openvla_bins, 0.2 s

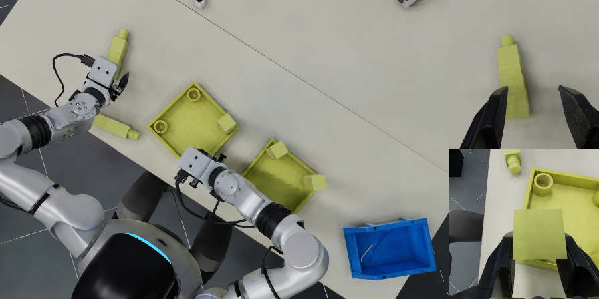R -77 21 946, -59 -34 73, 54 -84 5, 31. L -257 -188 988, 25 -67 70, 88 46 12, 49. Camera 1043, 0 -5 -100

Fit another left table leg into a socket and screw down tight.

128 128 128 128 128 128 1 121 128 130 141 143 118 154
